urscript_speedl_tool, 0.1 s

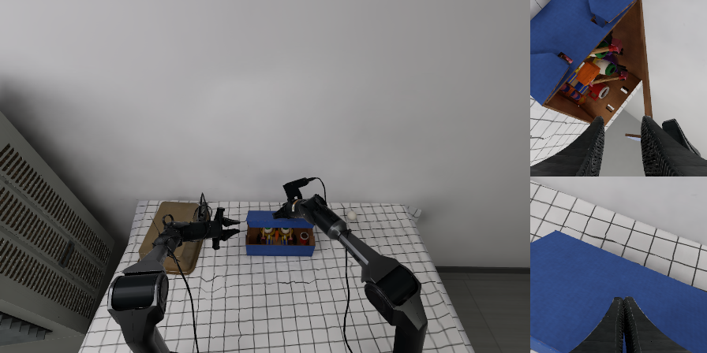R 76 727 528, -26 79 55, 91 1 41, 0. L -102 761 477, 77 48 42, 15 -77 62, 26. Camera 936, 0 73 69, 100 0 0

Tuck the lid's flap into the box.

speedl(in_tool([-0.064, -0.019, 0.012, 0.00, 0.00, 0.00]), a=5) # right
rq_move(255) # right
speedl(in_tool([-0.047, -0.082, -0.020, 0.39, 0.08, 0.53]), a=5) # left
rq_move(189) # left
